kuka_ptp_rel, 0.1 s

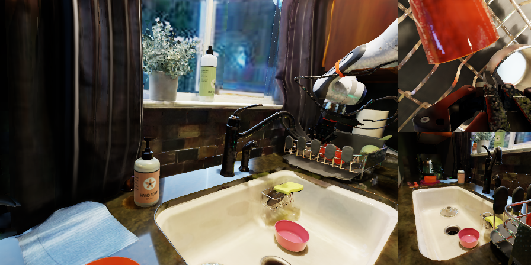R joints -29 30 -9 -95 19 126 -3, 571 -380 92, 14 13 -98, 71 68 19, 5. Camera 122 614 310, 82 -54 -20, -54 -84 7

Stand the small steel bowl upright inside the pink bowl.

PTP_REL {A1 0.11, A2 -1.44, A3 -0.27, A4 0.33, A5 -0.50, A6 -1.63, A7 0.43}
GRIP(0.0)
